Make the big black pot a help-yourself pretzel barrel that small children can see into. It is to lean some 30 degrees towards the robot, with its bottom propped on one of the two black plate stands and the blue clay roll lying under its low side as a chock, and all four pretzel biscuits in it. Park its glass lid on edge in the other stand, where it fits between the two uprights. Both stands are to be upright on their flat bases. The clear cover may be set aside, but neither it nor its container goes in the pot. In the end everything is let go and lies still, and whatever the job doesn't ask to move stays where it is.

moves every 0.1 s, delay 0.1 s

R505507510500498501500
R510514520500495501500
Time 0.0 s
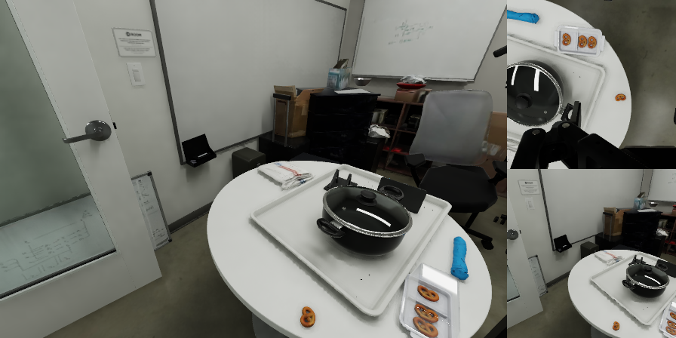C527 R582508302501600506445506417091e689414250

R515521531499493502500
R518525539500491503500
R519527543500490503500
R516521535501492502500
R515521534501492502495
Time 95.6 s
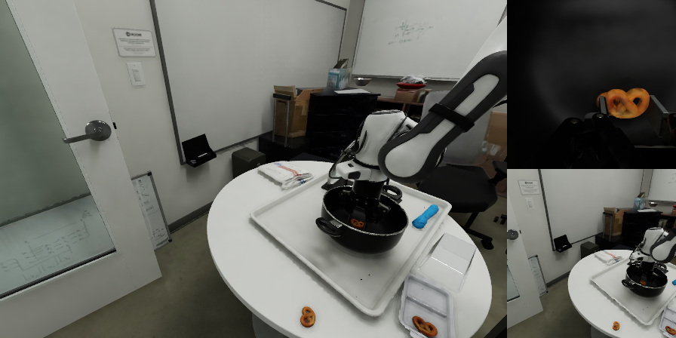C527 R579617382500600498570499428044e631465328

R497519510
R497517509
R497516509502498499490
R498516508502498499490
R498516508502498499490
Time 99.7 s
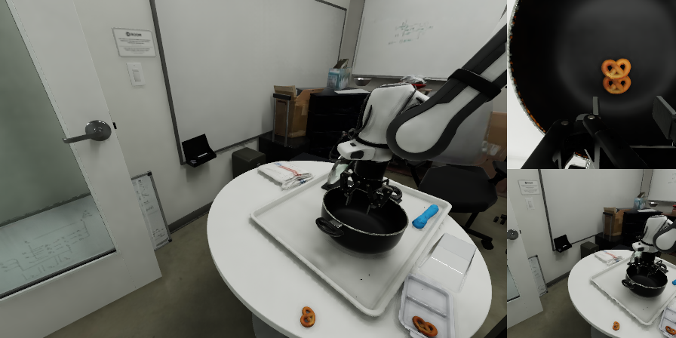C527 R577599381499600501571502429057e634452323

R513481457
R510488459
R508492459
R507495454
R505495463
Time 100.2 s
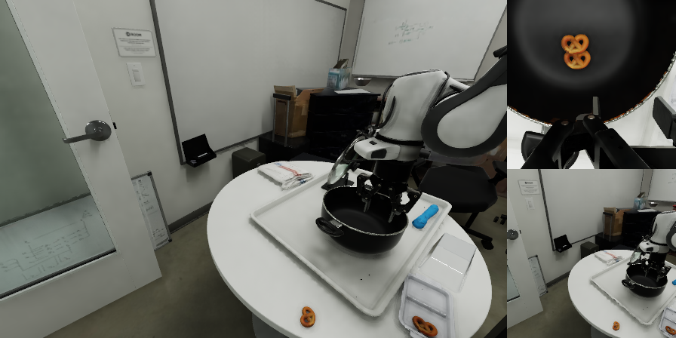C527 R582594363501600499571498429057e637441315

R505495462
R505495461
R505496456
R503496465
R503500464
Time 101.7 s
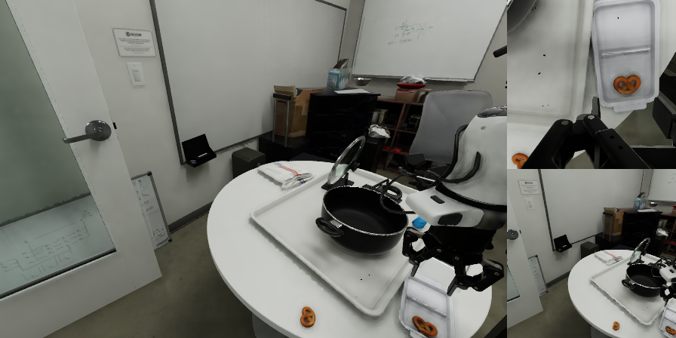C527 R589604322501600499571498429057e629438303

R498527487
R497525490
R496521494
R496519497
R495516499
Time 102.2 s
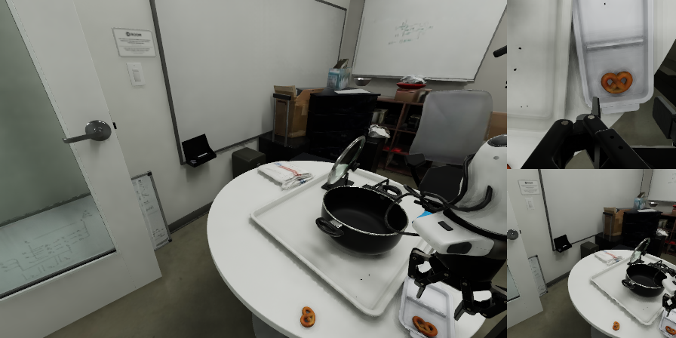C527 R590611316501600499571498429057e623443303

R494515500
R493514501
R493514501
R492514502
R492513502
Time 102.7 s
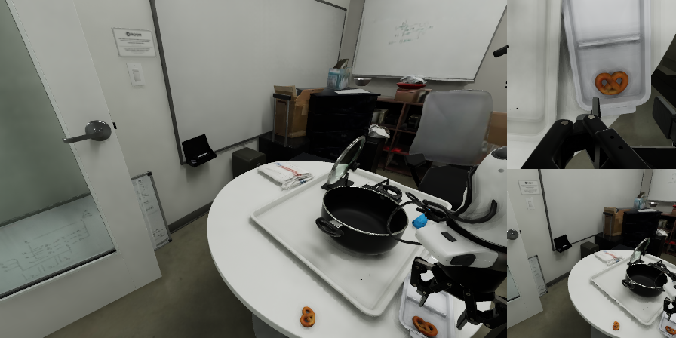C527 R591614314501600499571498429057e620446303

R492511504
R492509505
R492507506
R492506506
R492506506
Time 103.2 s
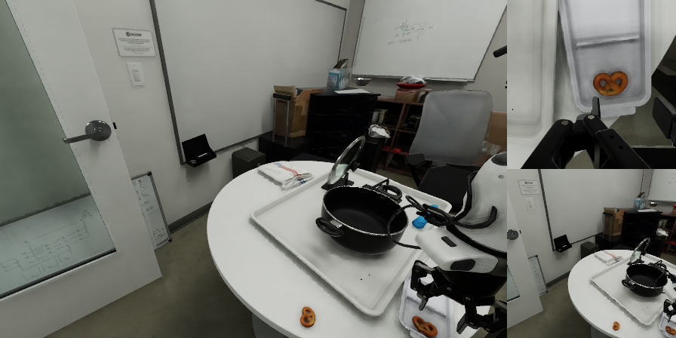C527 R591616314501600499571498429057e619447303

R493506504
R496505502
R498503501
hold
hold
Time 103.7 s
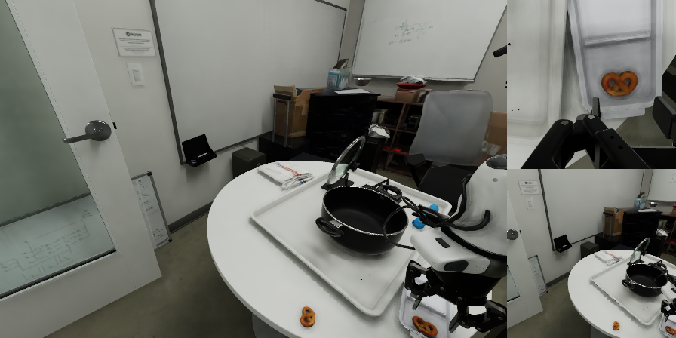C527 R589618315500600500571500429057e618449304

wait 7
R500498499
R500502500500496500500
R500505501500493500500
R501513501500490500500
R501520502500489500500
R501520503500490500500
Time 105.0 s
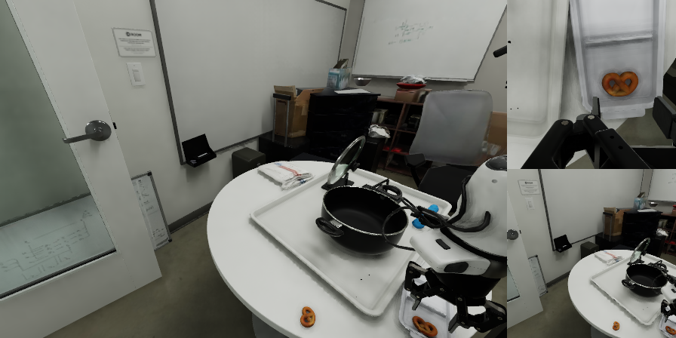C527 R589618315500600500573500432057e617450304

R500522503500492500500
R499521503500494500500
R498520502500495500500
R498519502500496500500
R498517502500496501500
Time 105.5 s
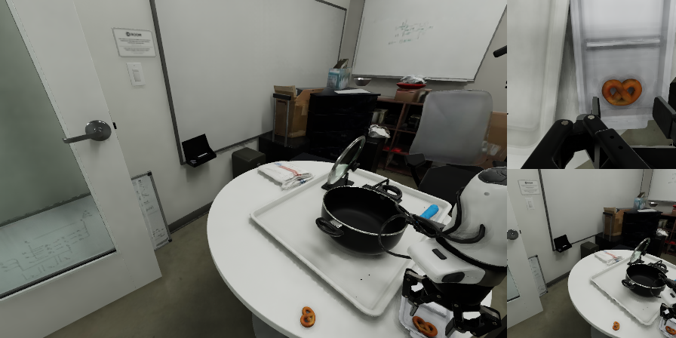C527 R589624315501600500576499435057e615455305

R499517502500496501500
R499517502500496501500
R499515502500496500500
R499512502500496500500
R499509502500496500500
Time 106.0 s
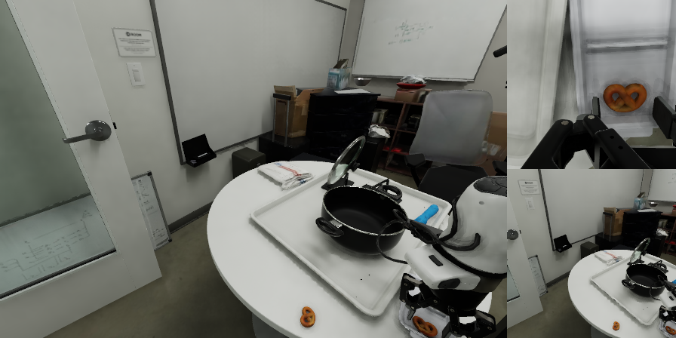C527 R589627315500600500576500435057e613458306

R499507502500496500500
R499506501500496500500
R500506501500496500500
R500505501500497500500
R500504501
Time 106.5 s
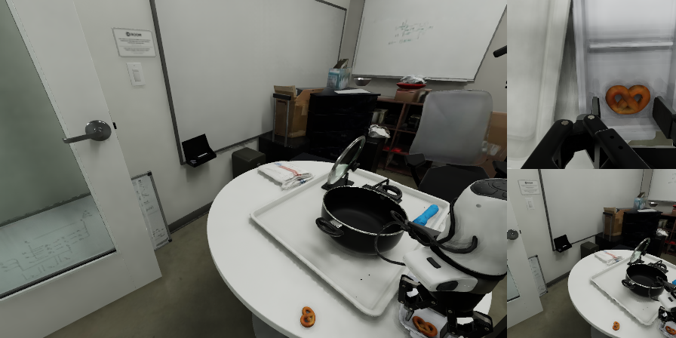C527 R589629316501600500577499436057e613460306

R500502501
R500501500500499501460
R500500500500500501460
R500499500500500500460
R501499500500500500460
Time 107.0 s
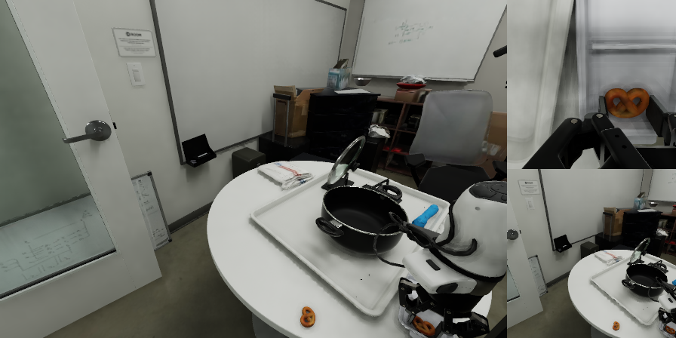C527 R589629316500600500578500437044e612461306

R501499500500500500460
R501499500500500500460
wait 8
R501486499
R501472499
R500448499499501500490
R501428499
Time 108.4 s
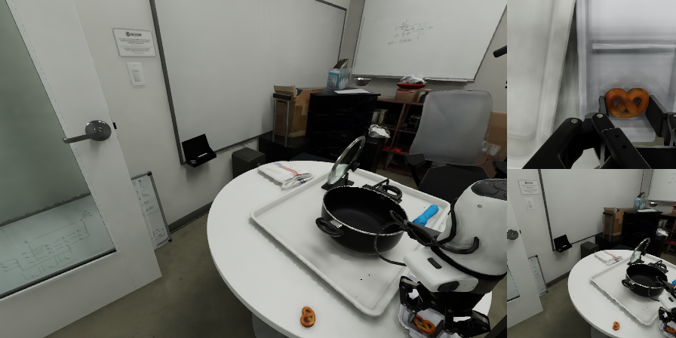C527 R588626316499600501578501438044e615456305

R503414502499503499490
R505407504498504498490
R508429502498503497490
R509441519499503497490
R508452535499503497490
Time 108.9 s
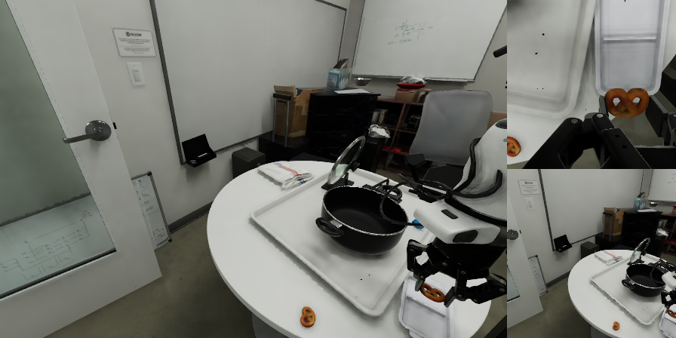C527 R587600320498600501576502436044e629437302

R505467545498503498490
R503479549498502498490
R499489549498502498490
R496495535498502498490
R493498533497502498490
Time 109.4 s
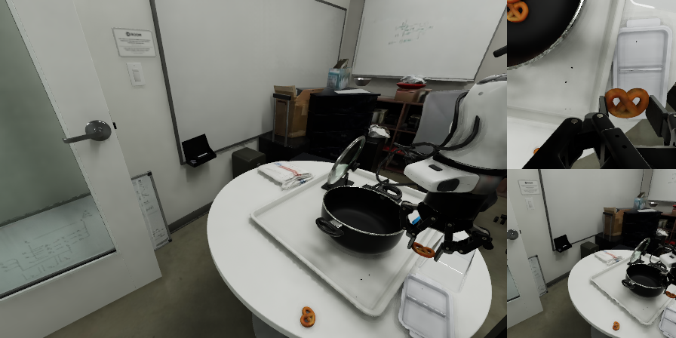C527 R589592339499600502575503434044e639432305

R491501534497502499490
R490503540497502499490
R491504533496502499490
R491504535496502499490
R490504537496502499490
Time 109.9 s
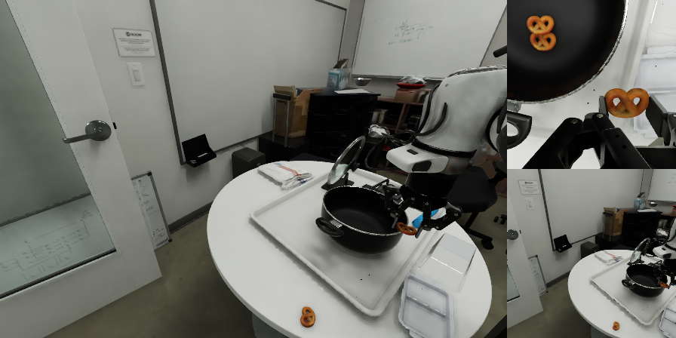C527 R589591352499600503574502433044e641434310

R489503542496502499490
R489503533496502500490
R488504534496502500490
R488506536496503500490
R488506541496503500490
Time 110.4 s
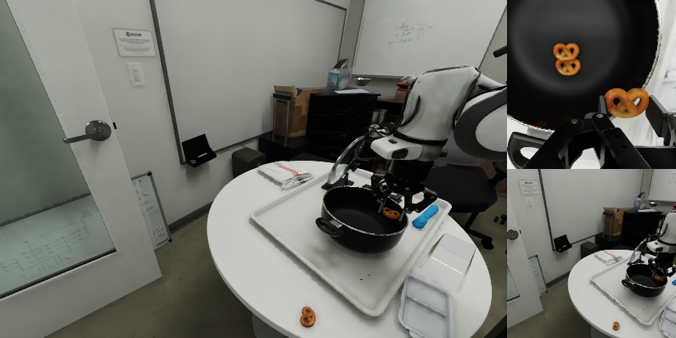C527 R588591366500600503573502432044e642438315

R488506533496502500490
R489513533495502500490
R488520533495503500490
R488525537495503500490
R488522528496503500490
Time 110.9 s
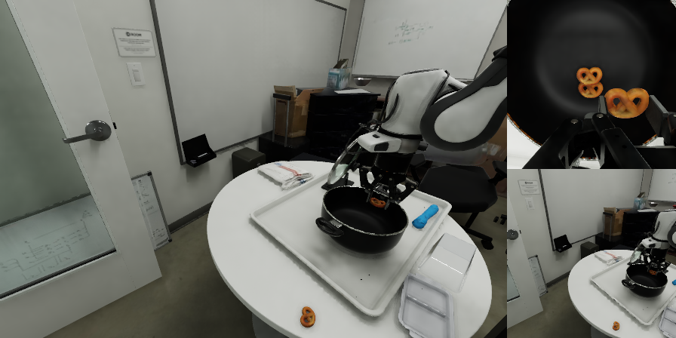C527 R587594380500600503572502431044e641444321

R489530523496502501490
R490537519496502500490
R490542517496501500490
R491547514496501500490
R491547510497501500490
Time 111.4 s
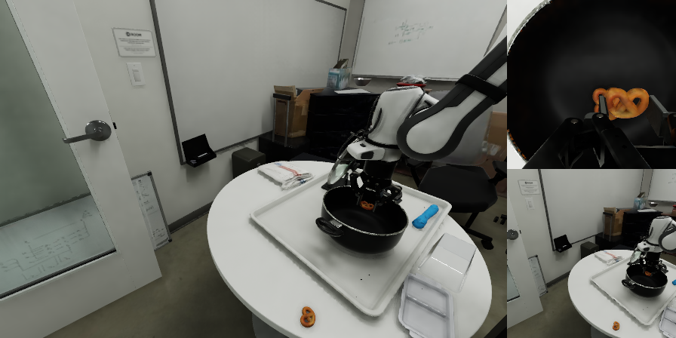C527 R586606389501600502572501430044e639457328

R491543506497501501490
R491535505
R490529505
R490524505
R491520504
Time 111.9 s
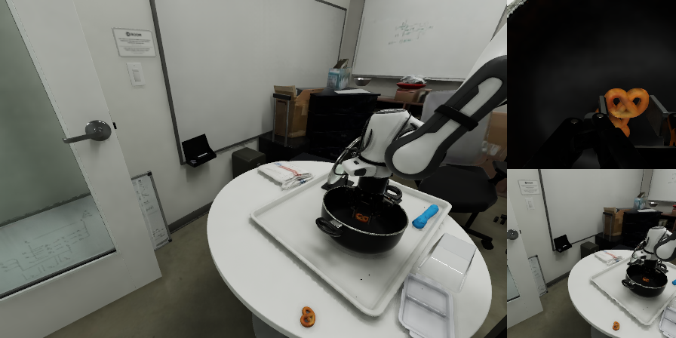C527 R586618390501600500571499430044e637467332

R491517504
R492515503
R492514503
R492514503
R492514502
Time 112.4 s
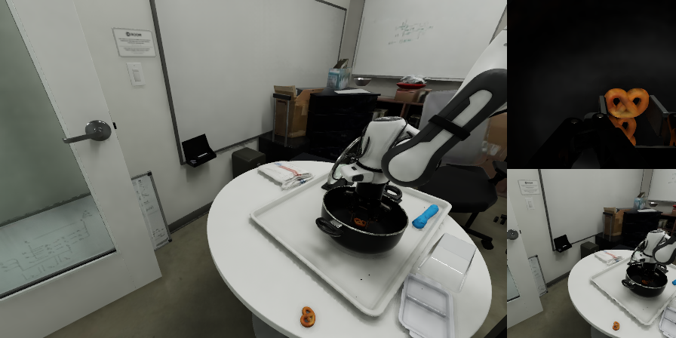C527 R586623390501600500571499430044e636471334

R492512502
R492509502
R492506502
R493504502500501500514
R493504502500501500513
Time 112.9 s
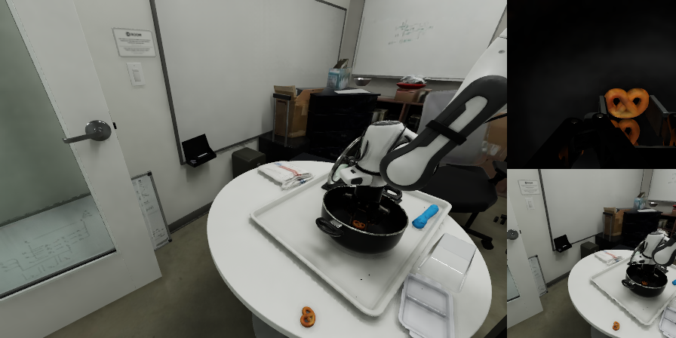C527 R586625390500600500571500430044e636473334

R494504501500501500513
R495503499500501500507
R497502499
hold
hold
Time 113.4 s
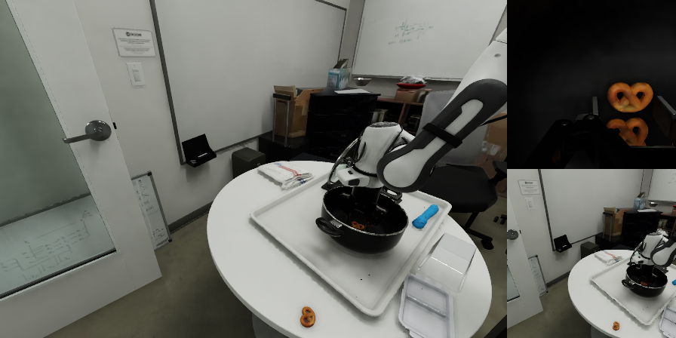C527 R584626391500600500572500430057e635475334

hold
R501499499
R501499498
R501499498
R501499498
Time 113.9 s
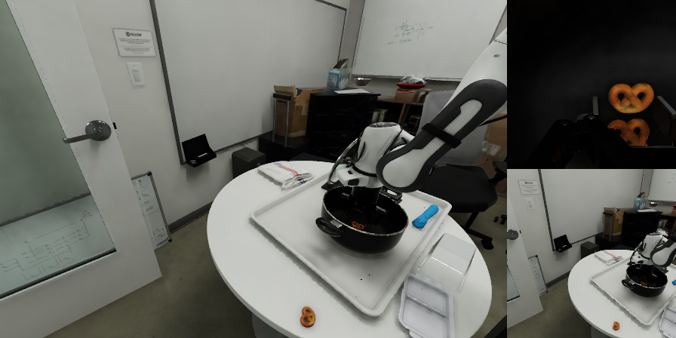C527 R584626391500600500571500429057e635475334

R501499498
R501499499
R501499499
R501499499
R501499499
R501499499
R501499499
R501499499
R501499499
R501499499
R501499499
R501499499
R501486499499499500500
R501474499499498500500
R500452498499496500500
R499434496499495500500
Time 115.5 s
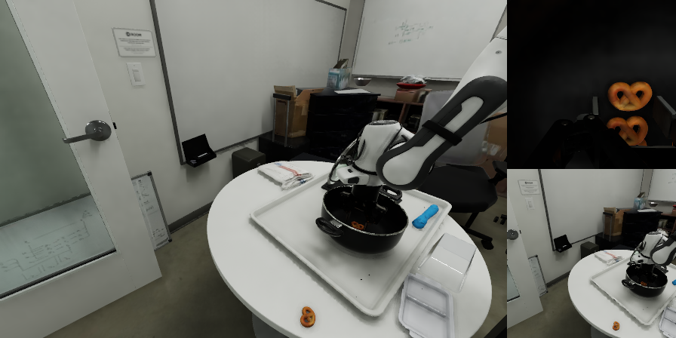C527 R584622392501600500571500429057e636471333

R494424487499493501500
R490422478499492501500
R485437468499491501500
R483453463499492501500
R481467461499492500500
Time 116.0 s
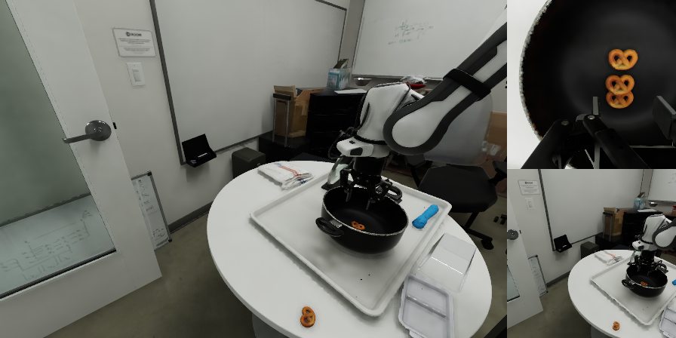C527 R577597386500600500575500434057e637455327

R487481471499494500500
R484489471500495500495
R480493470500496500495
R475495466500496500500
R479495475
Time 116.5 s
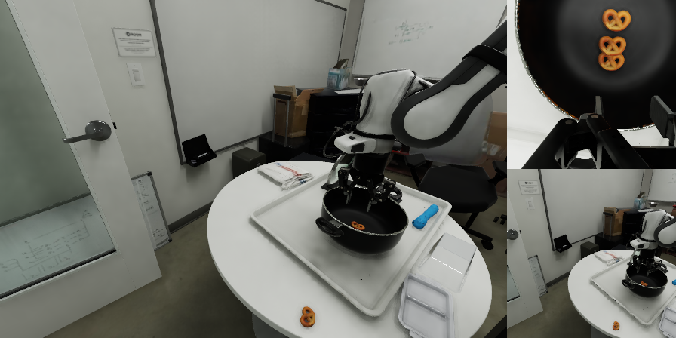C527 R570593374501600498579499439052e636449321

R478495474501497501500
R477495474502497501500
R473496470502497501500
R478496477502497501500
R476496476502497501500
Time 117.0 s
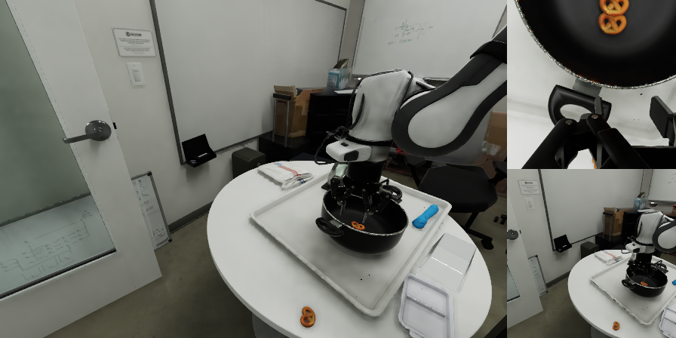C527 R561593362501600498581498441052e631448317

R474496475502497501500
R471497471502496501500
R477497479502497501500
R476499477502497501500
R475502476502496501500
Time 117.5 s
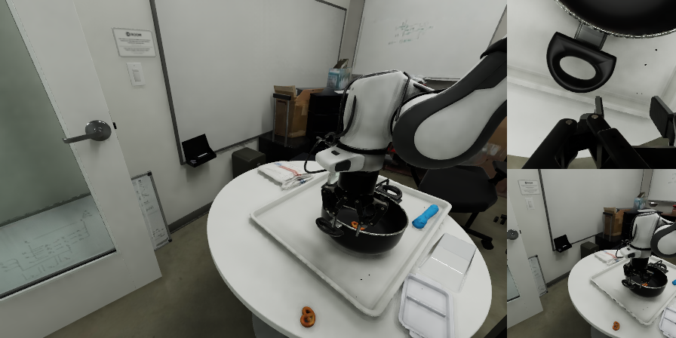C527 R552593351501600498582498443052e627448313

R470504472502496501500
R475504479502497501500
R473510479502497501500
R471516479502496502500
R467521477502496502500
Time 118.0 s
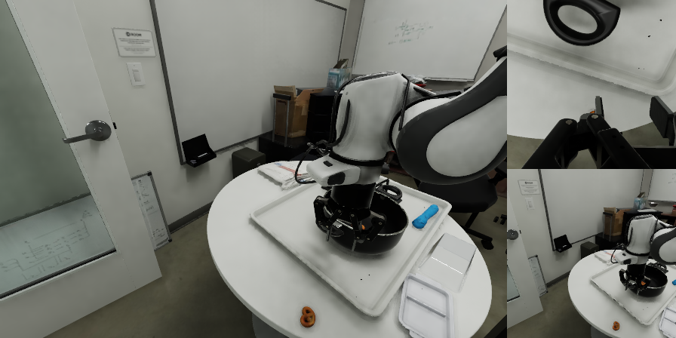C527 R545594340502600498584497447052e623449309

R471519484501497502500
R469523485501497503495
R467527486502497503495
R465532483502496503500
R469527488502497503500
